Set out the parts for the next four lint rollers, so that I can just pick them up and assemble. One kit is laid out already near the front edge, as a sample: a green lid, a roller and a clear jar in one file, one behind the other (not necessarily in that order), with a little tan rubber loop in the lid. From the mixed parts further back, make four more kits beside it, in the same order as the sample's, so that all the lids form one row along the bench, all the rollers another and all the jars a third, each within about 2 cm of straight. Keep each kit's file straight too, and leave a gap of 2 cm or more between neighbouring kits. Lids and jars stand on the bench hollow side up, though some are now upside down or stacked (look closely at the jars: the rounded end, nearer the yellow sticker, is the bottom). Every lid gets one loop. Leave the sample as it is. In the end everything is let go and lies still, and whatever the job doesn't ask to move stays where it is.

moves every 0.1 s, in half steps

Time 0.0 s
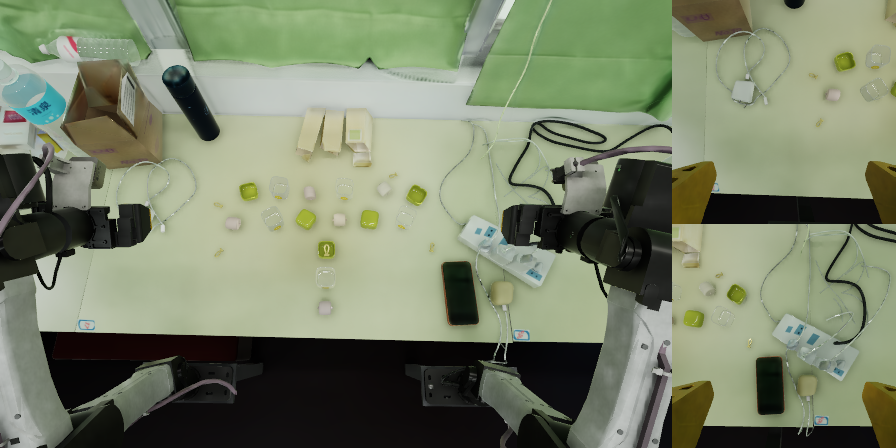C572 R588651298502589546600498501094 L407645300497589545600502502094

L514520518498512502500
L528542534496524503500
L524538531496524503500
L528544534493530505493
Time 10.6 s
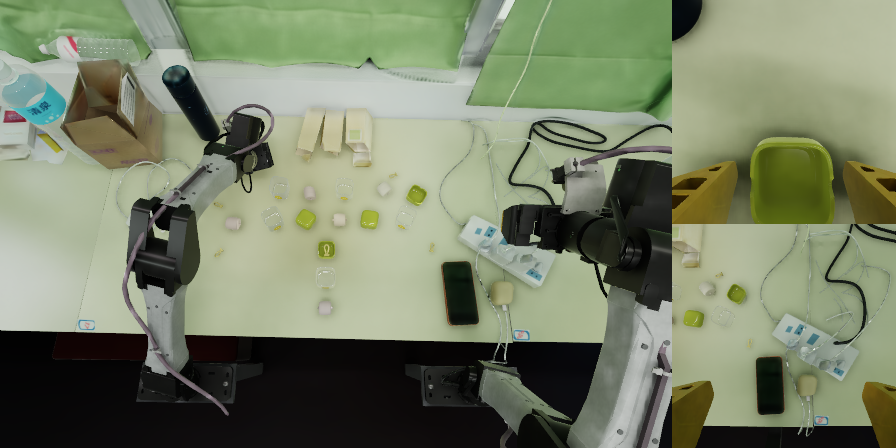C572 R588651298502589546600498501094 L441722370486587547596500529066

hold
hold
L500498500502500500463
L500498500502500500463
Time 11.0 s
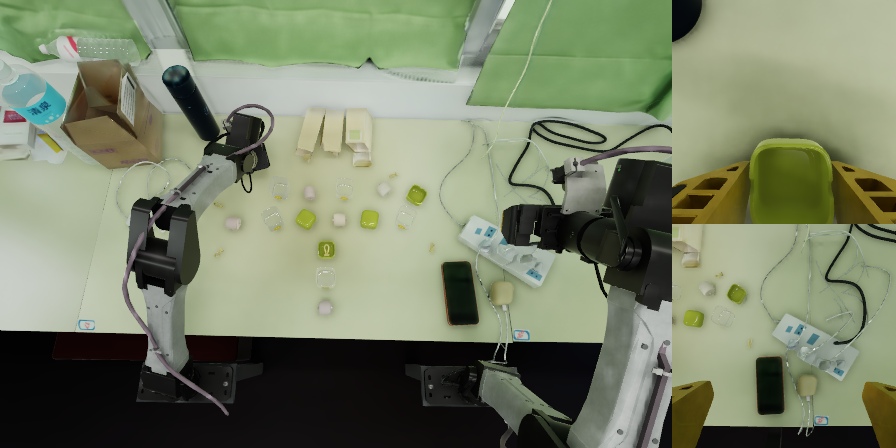C572 R588651298502589546600498501094 L441722370486587548596500529045

L500500498500500500483
L500498498500500500487
L500498498500500500487
L500498498500500500487
R491514511498504500500 L502470502504500499490
R483528522496508501500 L503440506508502497490
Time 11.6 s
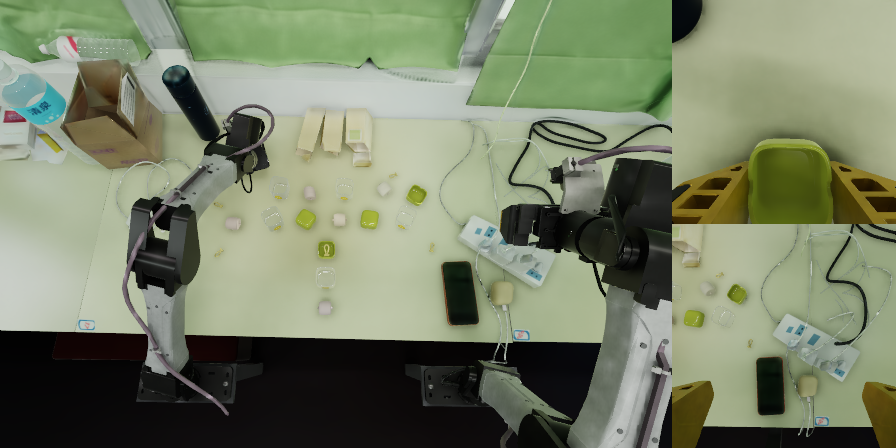C572 R587652299501589546600498501094 L441722370485587548596500529043

R476540529494512503500 L505410511515502496490
R485534524494514503500 L506402513515502496490
R480540530494518503492 L510400487513504496490
R475546537494522503492 L511406457508508497490
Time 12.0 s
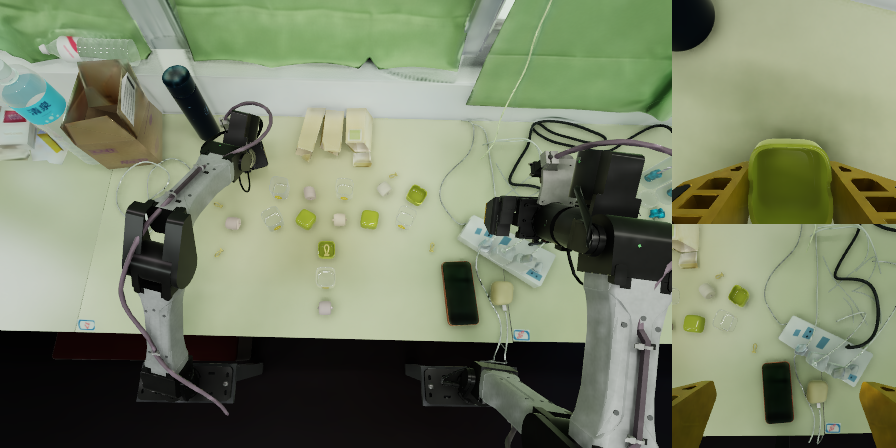C572 R583657303502590544600498498090 L441718369485586548596500529043

R470558543489524505500 L512416433504510499490
R480548530490522503500 L512428449504510499490
R480548532492524503495 L514438449506512497490
R475548537494526503495 L515448441506512497490
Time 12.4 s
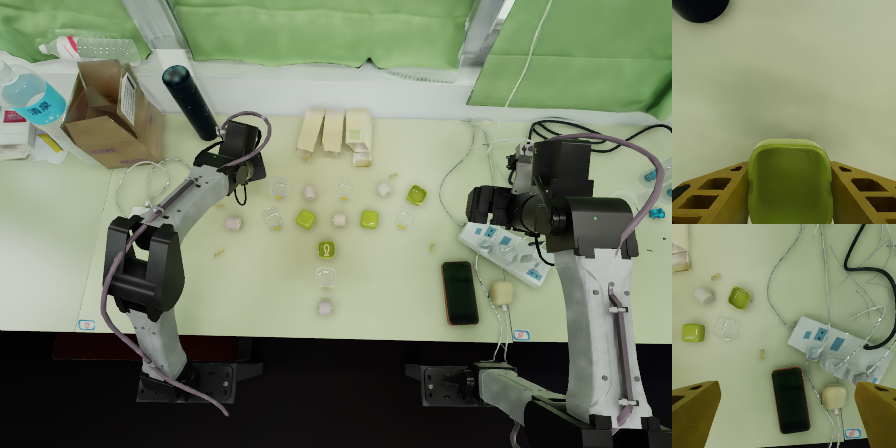C572 R578665309504592539600500491084 L442712358486587547597501526043

R470560545492528503500 L519450432508514497490
R468566548490530503495 L524446435511516495490
R468562550490530503495 L523446432511518495490
R468556550492530503500 L522452434511516495490
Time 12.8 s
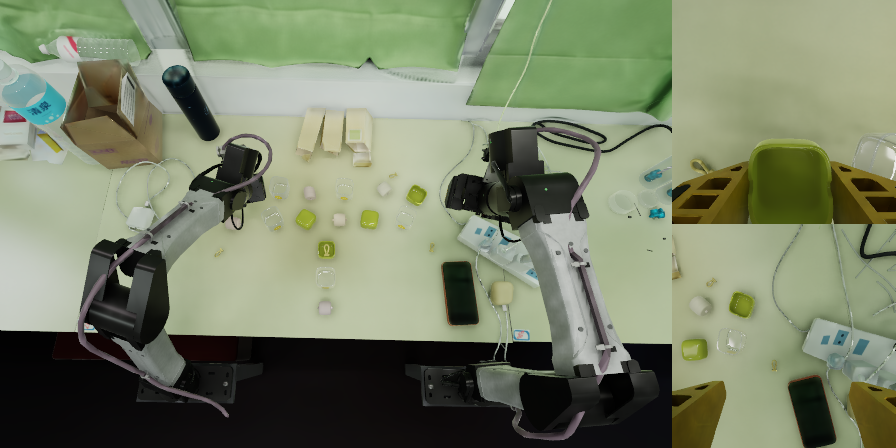C572 R571677316507595531598500479077 L444710343489587547598502520043

R467552552494530503495 L523456432509516495490
R467546556498530504495 L525458431509516495490
R466540562500530504500 L523460432509516493490
R464536564501530504495 L523462432511516493490
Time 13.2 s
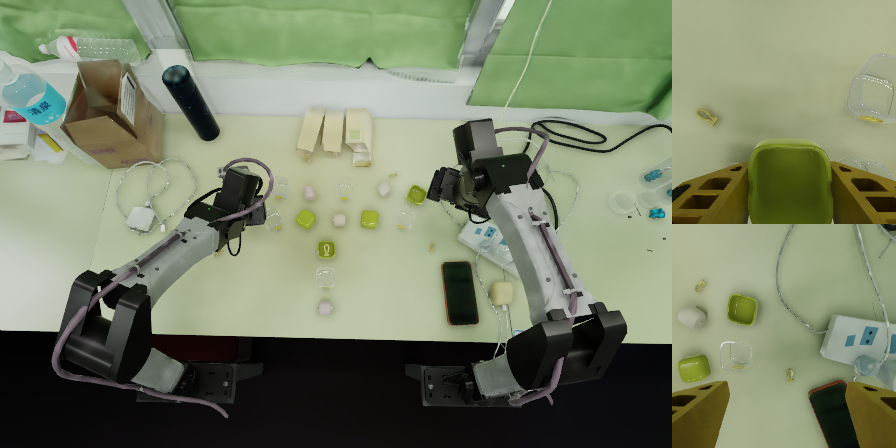C572 R565688323509597523595499468072 L446709329491587548599502514043

R462538566501528504495 L523466432509516493490
R462540564500528504500 L525468431509516493490
R462544564500528504500 L524478435509516493490
R462546562500528502500 L522488434509514493490
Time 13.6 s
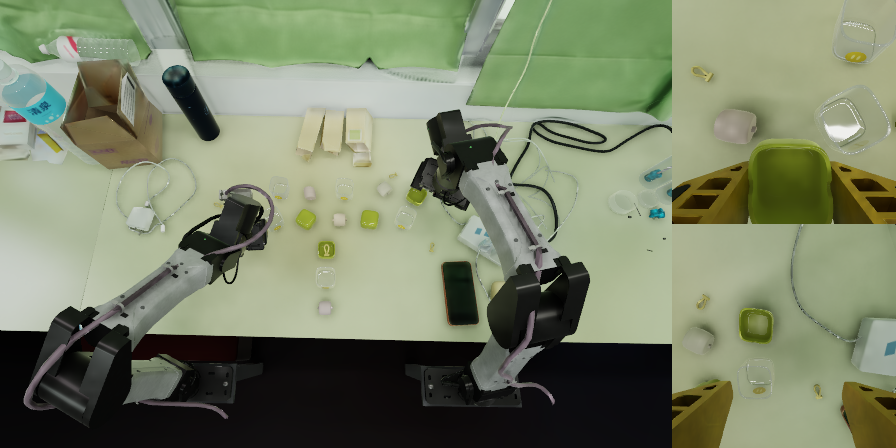C572 R558698330510598516590498457068 L449709315496587549600501506043

R462546560500528502500 L520498436507512495490
R469544553502522502500 L516514456505508495490
R477538541502518502500 L511522479505504495490
R484530534504514500500 L505526493502500496490
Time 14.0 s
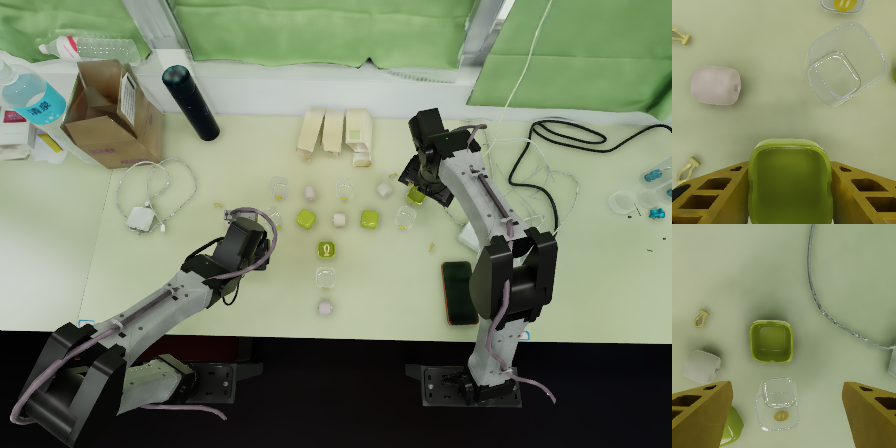C572 R554708335510599511586497449068 L450713307499587550600501501043

R482520532506512501500 L505526495
R484512528506508501500 L504524497500500500490
R487510525506506501500 L502520498
R491510521506504499500 L501514504
